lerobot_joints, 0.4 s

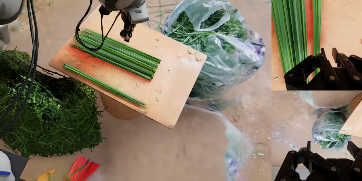R joints -3 -62 -6 -160 -2 126 -7, 353 -432 395, 48 0 -88, -3 100 -2, 87. L joints 2 48 -29 -89 27 129 61, 649 123 43, -1 -1 -100, 99 -11 -1, 23. Camera 1 -11 854, 46 3 -89, 29 -95 11
{"right_j1.pos": -3.3, "right_j2.pos": -62.4, "right_j3.pos": -5.7, "right_j4.pos": -160.4, "right_j5.pos": -2.2, "right_j6.pos": 126.5, "right_j7.pos": -7.2, "right_grip.pos": 100, "left_j1.pos": 1.8, "left_j2.pos": 47.9, "left_j3.pos": -28.5, "left_j4.pos": -88.7, "left_j5.pos": 27.0, "left_j6.pos": 129.0, "left_j7.pos": 60.9, "left_grip.pos": 26}

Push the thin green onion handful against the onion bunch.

{"right_j1.pos": -3.3, "right_j2.pos": -62.4, "right_j3.pos": -5.7, "right_j4.pos": -160.4, "right_j5.pos": -2.2, "right_j6.pos": 126.5, "right_j7.pos": -7.2, "right_grip.pos": 100, "left_j1.pos": 1.6, "left_j2.pos": 51.2, "left_j3.pos": -27.0, "left_j4.pos": -86.6, "left_j5.pos": 27.5, "left_j6.pos": 130.3, "left_j7.pos": 62.3, "left_grip.pos": 27}
